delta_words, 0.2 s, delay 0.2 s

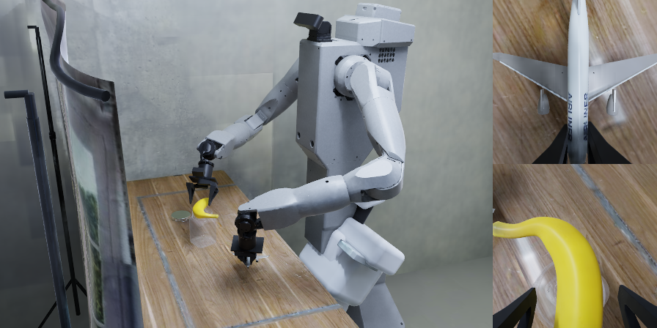R -174 769 1691, -12 75 -65, -98 0 18, 69. L 7 876 1442, 4 94 33, 99 1 -13, 15. Camera 936, 0 34 94, 100 0 0

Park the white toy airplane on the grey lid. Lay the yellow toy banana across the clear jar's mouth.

R left 4 up 34 away 57 tipnear 4 cw 9 tipleft 2 open 1 L right 60 up 20 away 115 ccw 6 close 15
